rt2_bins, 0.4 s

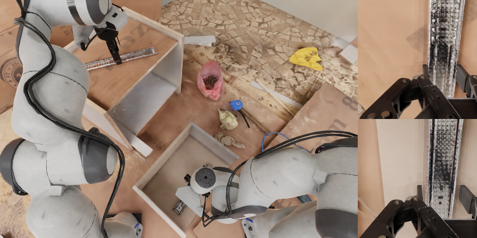R 166 -28 24, 0 0 -100, 67 74 0, 54. L 654 303 441, 0 0 -100, 95 31 0, 41. Camera 87 81 984, 45 -4 -89, -5 -100 2

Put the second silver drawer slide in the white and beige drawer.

0 127 128 151 128 128 128 98 128 128 128 128 128 128 252
